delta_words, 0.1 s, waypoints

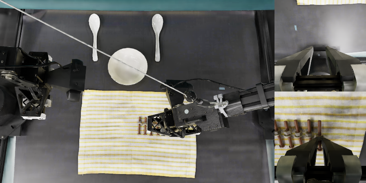R 97 771 96, -1 100 0, 100 1 -4, 4. L -240 616 166, -5 100 -1, -1 -1 -100, 22. Camera 797, -1 96 27, 100 1 0

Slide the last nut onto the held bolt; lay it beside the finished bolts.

R right 1 down 5 near 1 tipright 1 close 4 L left 3 down 4 away 1 tipleft 1 open 1
